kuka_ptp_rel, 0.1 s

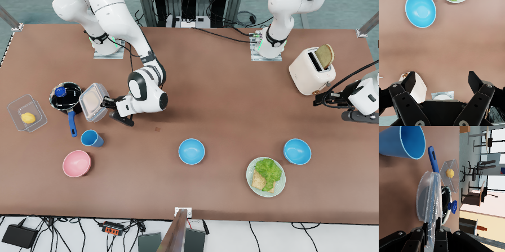R joints 57 36 -24 -96 -31 83 50, 491 -387 197, -13 -89 -43, -5 -43 90, 13. L joints 6 9 -4 -88 -3 88 5, 565 525 399, -17 -6 -98, -5 -100 7, 89. Camera 868 35 1036, -32 -1 -95, -2 100 0

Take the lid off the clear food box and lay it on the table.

R: PTP_REL {A1 0.00, A2 2.03, A3 0.52, A4 1.29, A5 0.52, A6 0.02, A7 0.67}
R: GRIP(0.0)
